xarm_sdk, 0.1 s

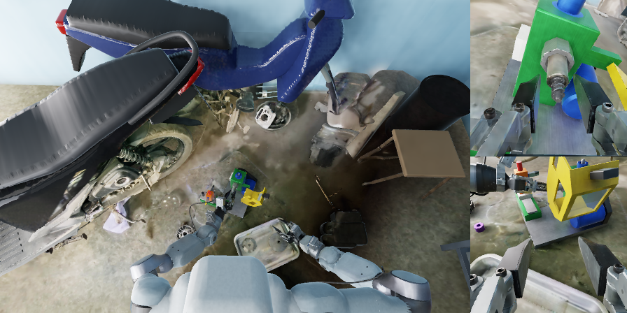R 342 -217 225, 58 69 -42, 77 -64 0, 46. L 534 9 118, 87 -40 -30, -30 -89 34, 31. Camera 58 -6 1557, 44 0 -90, 2 -100 1
right.set_servo_cartesian([342.0, -216.8, 225.2, 179.4, -65.0, 50.6])
right.set_gripper_position(383)
left.set_servo_cartesian([534.4, 8.8, 117.9, 131.1, -63.2, 27.1])
left.set_gripper_position(257)

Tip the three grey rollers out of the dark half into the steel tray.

right.set_servo_cartesian([341.9, -216.9, 225.1, 179.4, -65.0, 50.6])
right.set_gripper_position(390)
left.set_servo_cartesian([534.5, 8.8, 117.9, 131.1, -63.2, 27.1])
left.set_gripper_position(288)
